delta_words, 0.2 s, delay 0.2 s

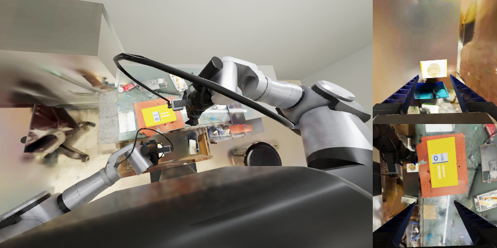R 72 510 170, -33 94 -7, -20 0 98, 103. L -69 741 -31, 24 97 4, 18 0 -98, 83. Camera 628, 16 96 21, 99 -17 0

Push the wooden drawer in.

R right 15 up 5 near 4 tipaway 0 open 1 L left 2 up 15 near 1 tipaway 0 close 13
